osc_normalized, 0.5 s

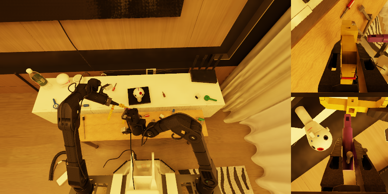R 346 85 195, 78 32 -54, 8 79 60, 14. L 400 166 158, -5 -75 -66, -48 -57 67, 18. Camera 34 -14 982, 45 0 -89, -1 -100 0

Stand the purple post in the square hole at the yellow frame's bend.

[0.031, 0.046, -0.055, -0.010, -0.011, 0.000, 1.00, 0.000, 0.000, 0.000, 0.000, 0.000, 0.000, 1.00]
